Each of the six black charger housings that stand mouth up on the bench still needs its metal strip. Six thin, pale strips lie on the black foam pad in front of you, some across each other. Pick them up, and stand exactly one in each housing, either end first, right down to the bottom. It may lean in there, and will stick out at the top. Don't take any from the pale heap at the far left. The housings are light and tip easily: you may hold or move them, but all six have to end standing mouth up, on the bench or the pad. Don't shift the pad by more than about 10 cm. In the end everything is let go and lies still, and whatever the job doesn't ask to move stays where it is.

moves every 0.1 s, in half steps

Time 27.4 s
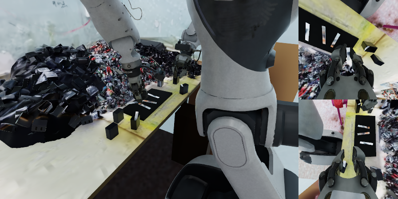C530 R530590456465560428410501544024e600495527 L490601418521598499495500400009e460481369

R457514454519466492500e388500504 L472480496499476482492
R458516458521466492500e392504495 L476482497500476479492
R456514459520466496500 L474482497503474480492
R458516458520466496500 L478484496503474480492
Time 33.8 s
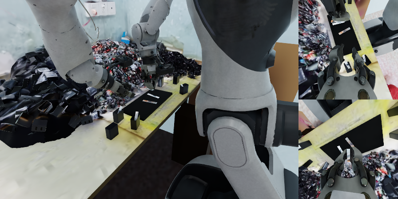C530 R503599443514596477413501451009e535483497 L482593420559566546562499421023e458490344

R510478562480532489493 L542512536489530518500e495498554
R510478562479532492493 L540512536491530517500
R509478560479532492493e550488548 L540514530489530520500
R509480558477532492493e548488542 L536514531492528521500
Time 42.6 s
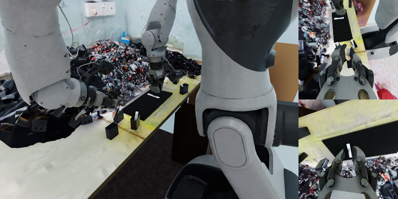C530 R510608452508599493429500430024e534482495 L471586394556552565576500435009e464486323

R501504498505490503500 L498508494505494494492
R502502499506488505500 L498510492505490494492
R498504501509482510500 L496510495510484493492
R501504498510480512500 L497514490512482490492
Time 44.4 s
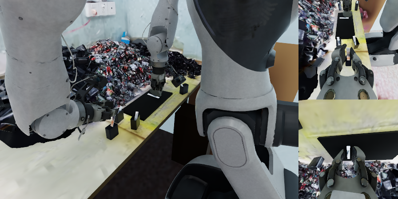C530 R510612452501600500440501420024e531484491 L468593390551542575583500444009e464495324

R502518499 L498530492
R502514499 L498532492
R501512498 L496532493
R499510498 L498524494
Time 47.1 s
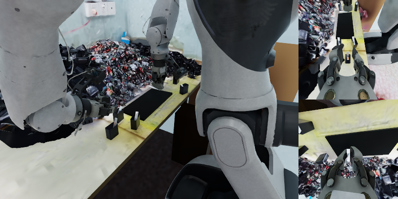C530 R512603452505600497435501424009e536477496 L468587388550545574583499445023e467490317

R509462529485532486493 L488470489495500506500
R513458538483532486493 L486464488495500506500
R519460544481534487493 L485464486493500506500
R522466548481534487493 L488462487493500506500
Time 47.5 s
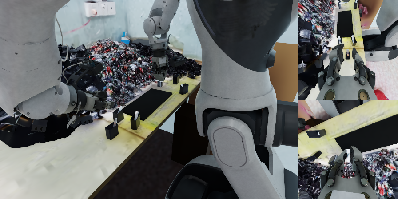C530 R516595459514597481419500441009e545473505 L466581384548551571583499444023e471486310

R522472548481534487493e549478538 L489462491493500506500
R522474548482534489493e549480531 L490460495493500506500
R519478551483532491493 L494474500
R521482548479532492493 L495488504
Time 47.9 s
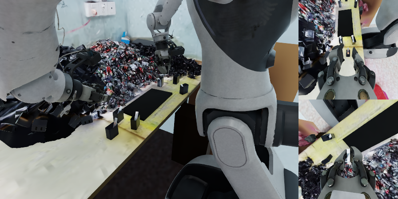C530 R521590467516592464408500461009e555471512 L464575383547555569583499444023e476483305

R522486546479534492493
R522486546479534492493
R521488544477534494493
R519492544478534496493
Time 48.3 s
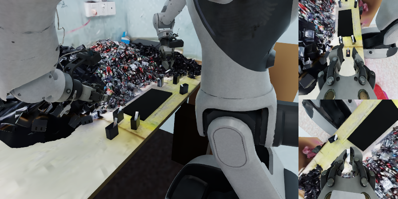C530 R525587475510583446401501483009e568473520 L464575383547555569583499444023e476483304

R520494540479534498493e555510523
R518494540479534500493e554512520
R518496539477534501493
R517498537477534501493 Le494488508
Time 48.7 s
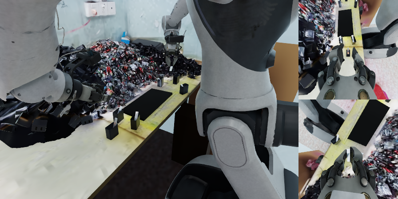C530 R529585482496573432400501507009e579476524 L464575383547555569583499444023e476483305

R518502532478532502493 Le493488511
R515504529478532504493
R510504520486520502493
R509504516486520502493
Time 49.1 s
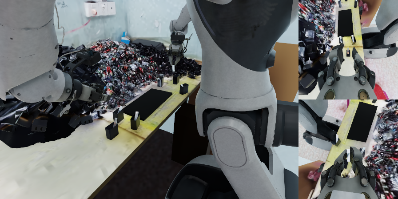C530 R531585486481563425403500525009e588481526 L464575383547555569583499444023e475482306

R506502515485522505493
R511506516487520504493
R508506512487518504493 Le493488511
R508506512487520504493 Le493488511
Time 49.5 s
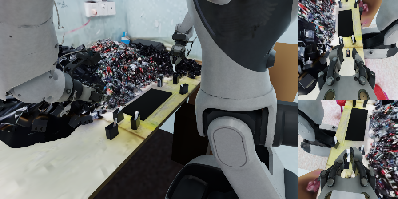C530 R532586489468554422408500538009e593485527 L464575383547555569583499444023e474481306

R508508512487520504493
R507506508491514505493
R504506507488520508493
R502504508482530510493
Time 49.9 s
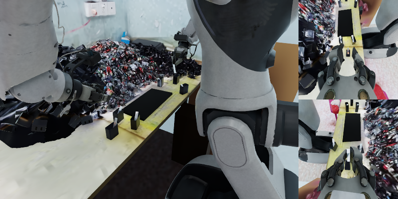C530 R532587491454545423414500551009e598489527 L464575383547555569583499444023e474481307

R507506504489518505493
R504502501496504501493 Le494492508
Le496492507
Re508504500
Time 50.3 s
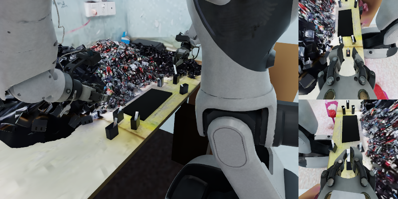C530 R533587491450542424417501555009e601491527 L464575383547555569583499444023e474480308

Re508504500
hold
hold
hold
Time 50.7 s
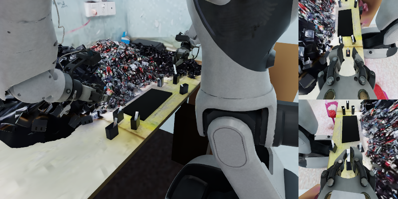C530 R533587491450542424417501556009e601492527 L464575383547555569583499444023e474480308

hold
hold
R508510512
R513522523
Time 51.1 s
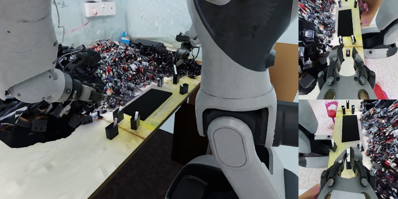C530 R533587492450542424417501555009e601492527 L464575383547555569583499444023e474480308

R509526516
R503526503
R502528501
R503530503
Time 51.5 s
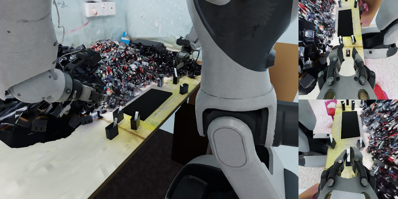C530 R535593494450542424417500556009e597495527 L464575383547555569583499444023e474480308

R504532505
R503532503
R502524501
R502514499e499514498
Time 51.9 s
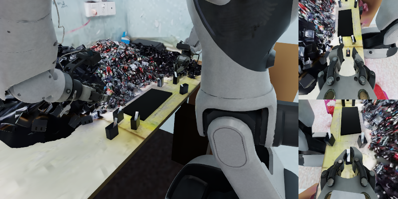C530 R536599495450542424417501555009e593500527 L464575383547555569583499444023e474480308

R500506500500500500517e506508498
R500502500500502500517
R500500500500502500512
hold
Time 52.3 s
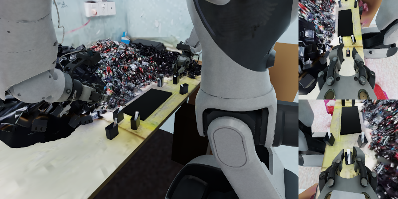C530 R536600495450542424417501556024e594501527 L464575383547555569583499444023e474480308

hold
hold
hold
R500486500
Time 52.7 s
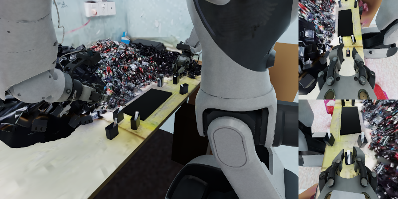C530 R535599495450542425417501556024e595500527 L464575383547555569583499444023e474480308

R500472500
R501442502
R501420502
R495444504
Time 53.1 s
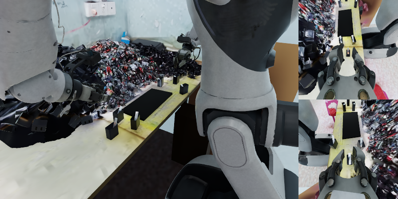C530 R536588495450542424417501556024e603494527 L464575383547555569583499444023e474480308

R493478504
hold
hold
R504502499
R504502499
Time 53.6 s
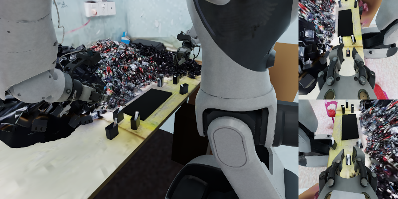C530 R535587495449542425417501556024e606493526 L464575383547555569583499444023e474480308

hold
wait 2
R508474514507500496500
R517448528514500492500
R505430532515502495500
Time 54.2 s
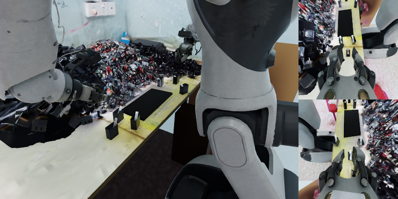C530 R540582498454551427416503555024e615492524 L464575383547555569583499444023e474480308

R497428526514502498500
R490452515507502504500
R475472507501506512500
R492492502
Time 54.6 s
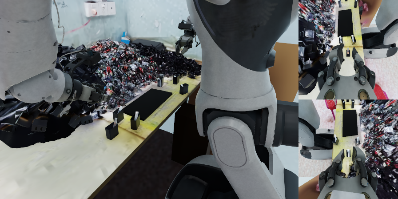C530 R539575501454554430417500555024e629499517 L464575383547555569583499444023e474480308

hold
hold
hold
hold
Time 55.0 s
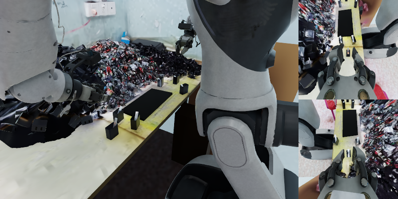C530 R539575501454554430417501556024e629499517 L464575383547555569583499444023e474480308

hold
hold
hold
hold
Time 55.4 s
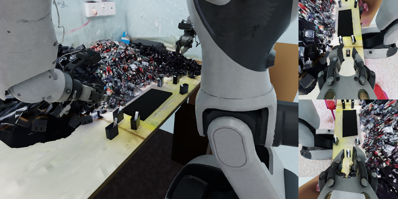C530 R539575501453554430417501556024e629499517 L464575383547555569583499444023e474480308

hold
hold
hold
hold
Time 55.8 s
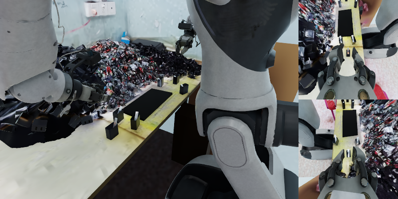C530 R539575501453554430417501556024e629499517 L464575383547555569583499444023e474480308

hold
hold
hold
hold
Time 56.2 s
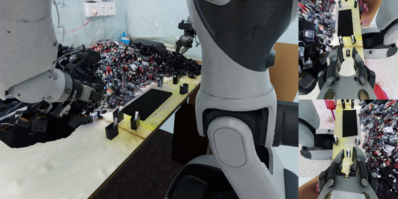C530 R539575501453554430417501556024e629499517 L464575383547555569583499444023e474480308

hold
hold
hold
hold
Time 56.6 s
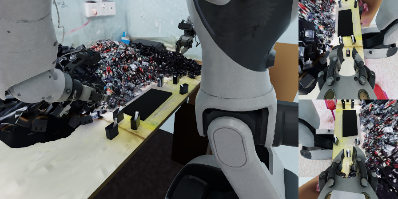C530 R539575501453554430417501556024e629499517 L464575383547555569583499444023e474480308

done
